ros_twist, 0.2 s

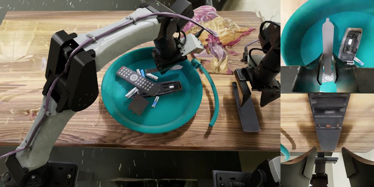R 257 -348 46, -17 0 -99, 3 -100 0, 65. L 373 -52 56, 9 -30 -95, -96 -28 0, 21. Camera 7 -1 599, 43 5 -90, 5 -100 -2

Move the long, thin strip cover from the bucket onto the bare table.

right_twist: {linear: {x: 0.011, y: 0.040, z: 0.094}, angular: {x: 0.04, y: -0.03, z: 0.10}}
right_gripper: {position: 0.070}
left_twist: {linear: {x: -0.002, y: 0.026, z: 0.114}, angular: {x: -0.04, y: -0.04, z: 0.03}}
left_gripper: {position: 0.000}
